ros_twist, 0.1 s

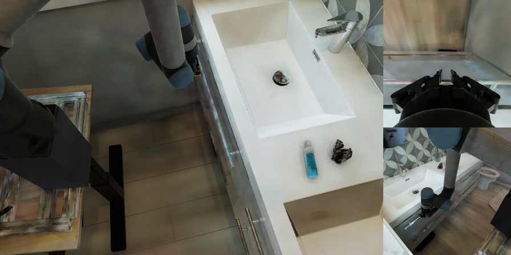R 453 393 -124, 24 4 -97, -17 99 0, 24. Camera 392 -331 787, 3 45 -89, 100 -6 0

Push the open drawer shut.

twist: {linear: {x: -0.020, y: 0.001, z: 0.006}, angular: {x: 0.00, y: 0.00, z: 0.00}}
gripper: {position: 0.024}
